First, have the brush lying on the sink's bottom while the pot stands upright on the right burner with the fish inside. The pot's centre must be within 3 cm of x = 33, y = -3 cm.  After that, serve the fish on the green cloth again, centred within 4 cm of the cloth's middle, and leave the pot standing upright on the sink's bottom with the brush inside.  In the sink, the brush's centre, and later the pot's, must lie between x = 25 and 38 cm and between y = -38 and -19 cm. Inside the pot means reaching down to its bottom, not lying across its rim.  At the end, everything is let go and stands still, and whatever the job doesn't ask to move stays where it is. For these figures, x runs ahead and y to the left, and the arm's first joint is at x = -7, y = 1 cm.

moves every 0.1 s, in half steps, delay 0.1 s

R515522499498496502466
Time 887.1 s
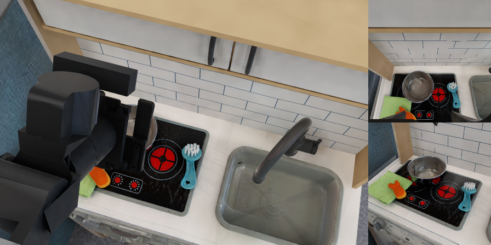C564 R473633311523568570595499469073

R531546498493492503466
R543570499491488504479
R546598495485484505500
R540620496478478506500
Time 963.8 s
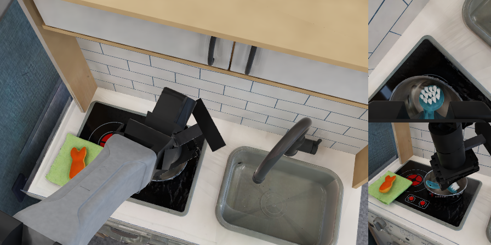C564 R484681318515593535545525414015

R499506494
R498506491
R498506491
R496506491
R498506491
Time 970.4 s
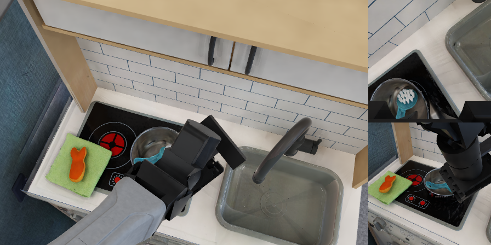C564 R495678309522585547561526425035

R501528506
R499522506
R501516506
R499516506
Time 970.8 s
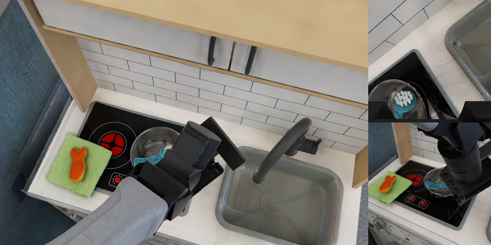C564 R495680309522585547561526425035

R499516504
R499518504
R497514504
R497508504
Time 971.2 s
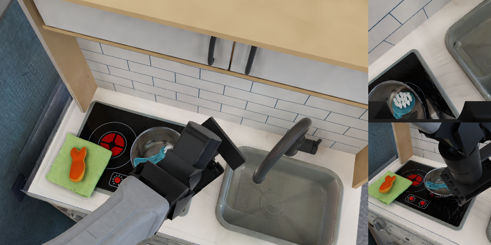C564 R496681309522586547561526425035

hold
hold
hold
hold
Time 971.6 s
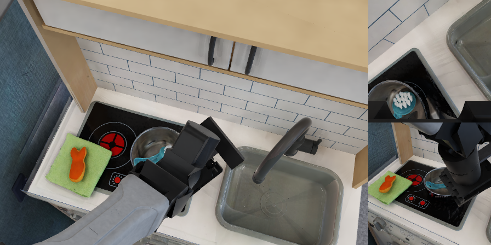C564 R495682310521586547561526425035

hold
R502500500500500500464
R502500500500500500464
R502500500500500500478
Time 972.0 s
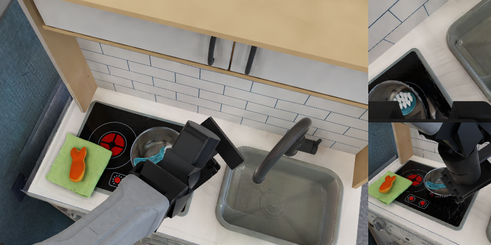C564 R495682310521586547560526425013

hold
hold
hold
hold
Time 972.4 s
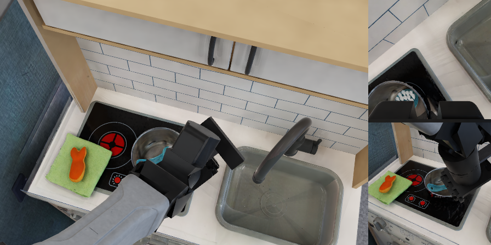C564 R495682310521586547560526425004

hold
R505482495498496500496
R510462490498492500496
R528448475500486500496
R543436462500482500496
R556436446502480500496
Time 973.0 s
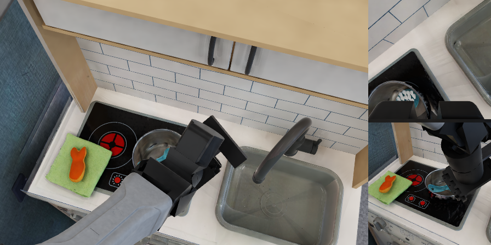C564 R497680308520587546562525425004

R553440441504476501496
R547448442504472501496
R544452444506468501496
R546456446506468501496
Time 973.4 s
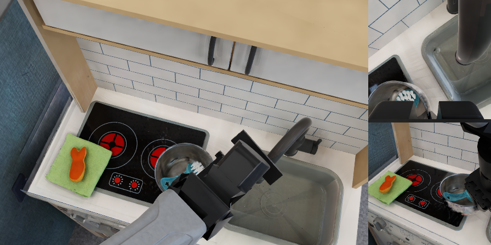C564 R508676299519587545564524427004

R548464446506468501496
R548476444504470503496
R544484444503470505496
R546484446503470505496
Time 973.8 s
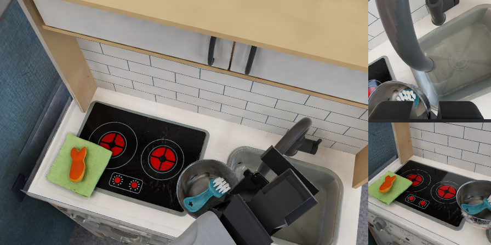C564 R520672289516586548571524434004

R547480448503472505496
R552478455505474503496
R554480458505476503496
R556484465505480505496
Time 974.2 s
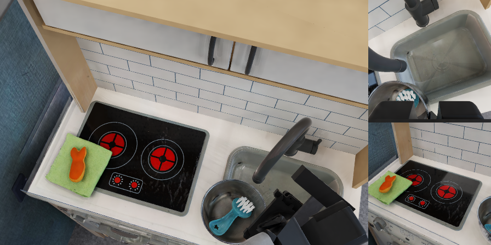C564 R532672280511586549576524440004

R559486471505484505496
R563490482505490505496
R565490493505496505496
R564494509505502505496
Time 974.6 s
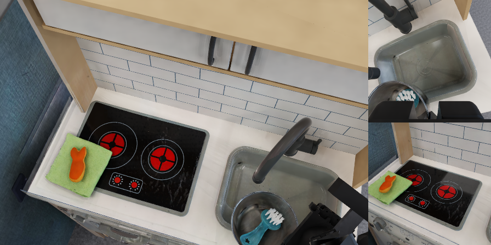C564 R545673275510586549578524442004

R560496518507506506496
R533494517507504507496
R520496524504508509496
R510498529504508509496
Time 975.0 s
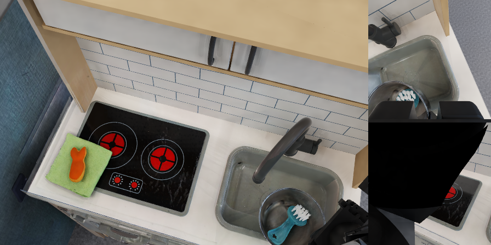C564 R557675278512586550577523441004

R514500533505510507496
R510502531505510507496
R504502529503508507496
R503498527504506503496
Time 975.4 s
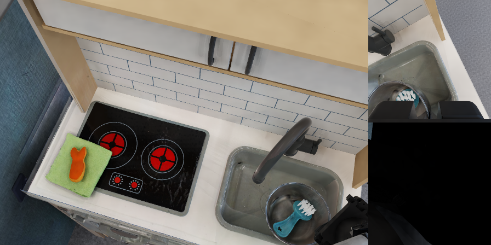C564 R560677280512586550574525438004

R503496523
R506496520
R510498520
R512502521500504498496
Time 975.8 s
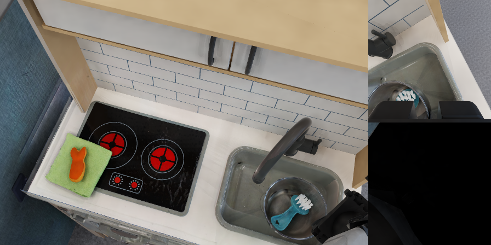C564 R559679283511586550572528437004

R512500521
R513494517
R514486511503502495496
R517482508504502493496
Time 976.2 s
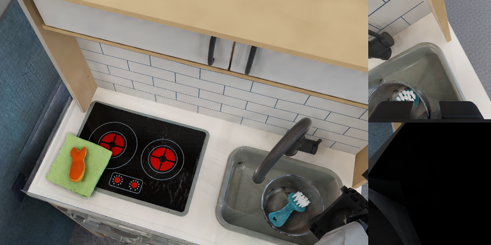C564 R559681285510586549571529436004

R515482507504502493496
R515484507503502495496
R513484505503502495496
R509486504
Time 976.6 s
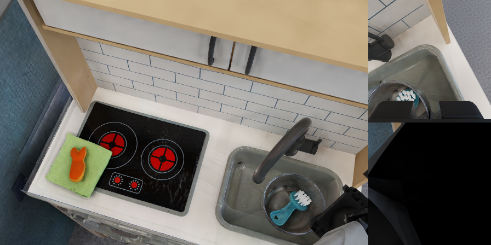C564 R560680285511586550572528436004

R502494500
hold
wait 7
R494514511
R489532522500498500496
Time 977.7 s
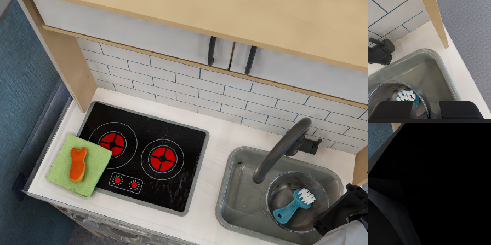C564 R561680286513585551572527436004

R483550533
R480558539498496502496
R487544532
R495544525498498498496
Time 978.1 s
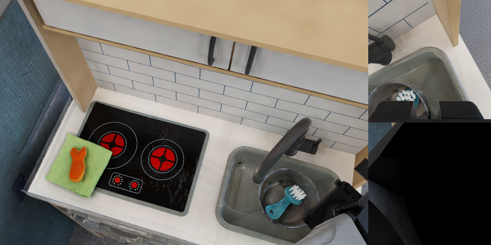C564 R558685290511585551572528437004

R497552514
R493560507
R491558506497498504496
R492550509
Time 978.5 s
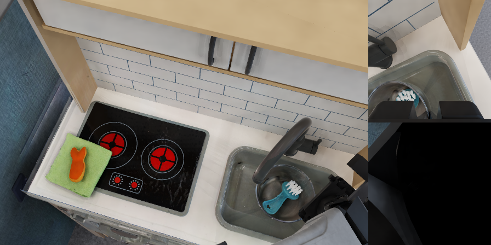C564 R558688293513585552573527438004

R492550509
R489554504497498505496
R485558503494498507496
R484560501494498507496
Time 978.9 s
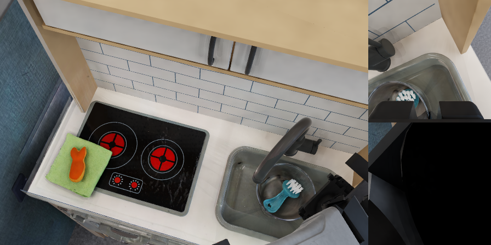C564 R559690294514584552574526438004

R484558501494498507496
R485552501494498507496
R488544500494498507496
R488540500494498507496
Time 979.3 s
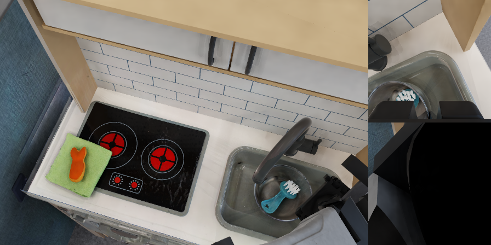C564 R559693294514584552574526438004

R488536500497498505496
R490532500497498505496
R490532500497498505496
R488532498497498505496
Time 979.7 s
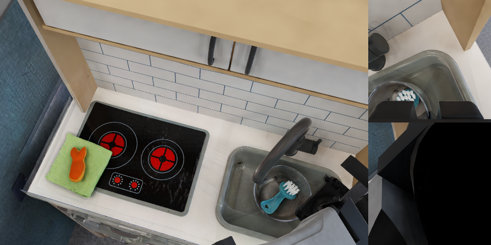C564 R558694294513584552574527438004

R490524498
R494510499
hold
hold
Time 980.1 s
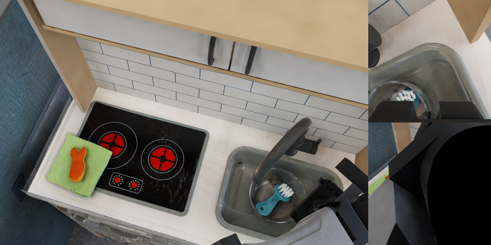C564 R557698294510585551574528438004

hold
hold
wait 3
R500496500498500500526
R500498500498500500526
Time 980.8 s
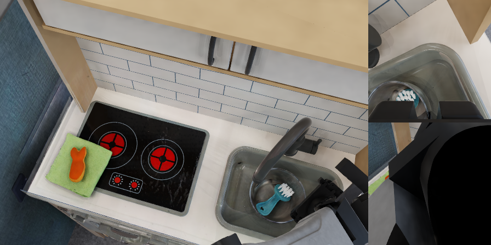C564 R557698294511585551574528438006

R500498498498500500522
R500496498
hold
hold
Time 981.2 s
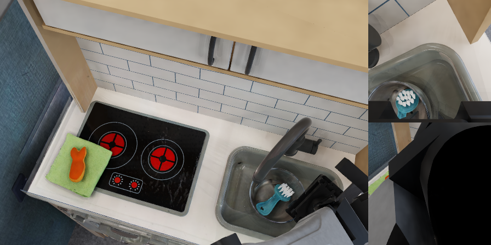C564 R557698294511585551574527438030

hold
R503476496
R506458491
R509432486500502498500
R515408478501502494500
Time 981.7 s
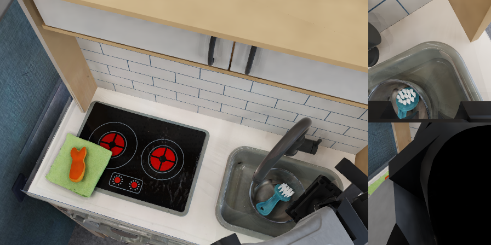C564 R557698293510586550574527438030

R507396467502504490500
R503382458501506486500
R495382444501508484500
R481398433499510485500
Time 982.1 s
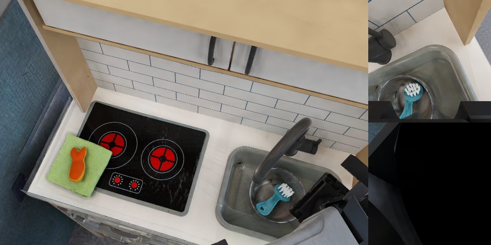C564 R557687291513586550574525438030

R469426432498510489500
R468444436498508489500
R486462458500506490500
R505470476502504488500
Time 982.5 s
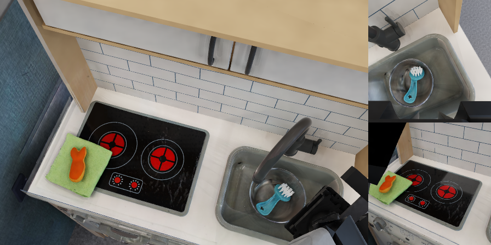C564 R550677282517586548572522435030

R516474491502502488500
R515478495502502490500
R513476495502502490500
R513476495504502491500
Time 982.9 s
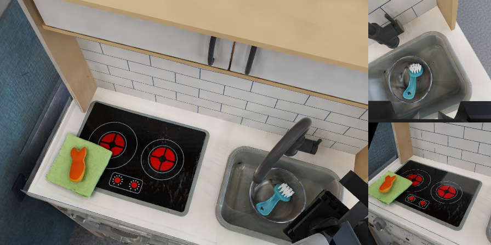C564 R550677281518586548572521434030

R511478496504502493500
R509480496504502493500
R505490497
hold
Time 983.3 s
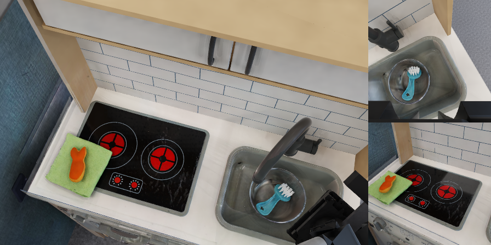C564 R552674280522584549572519434030

R498506500
R496506499
R498506500
R498506500
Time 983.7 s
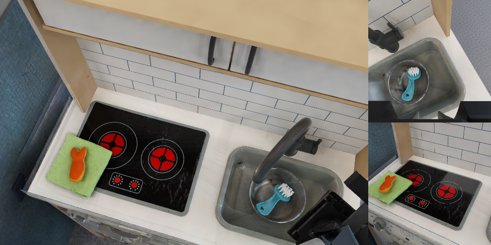C564 R552673280523584549572519434030

R498504500
R498504500
R498504500
R498504500
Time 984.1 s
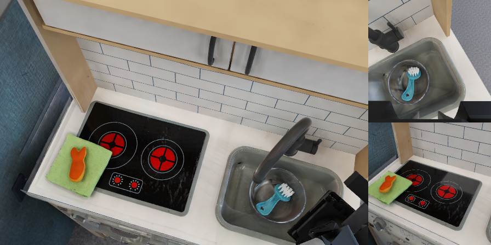C564 R552673280523584549572519434030

R498504500
R498504500
R498504500
hold
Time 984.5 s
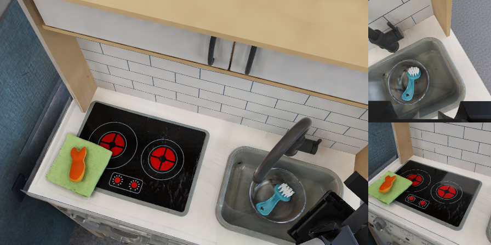C564 R552673280523584549572519434030

hold
hold
hold
hold
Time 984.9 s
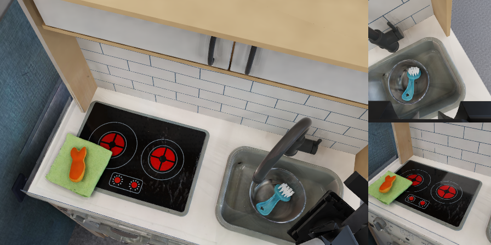C564 R552673280523584549572519434030

done
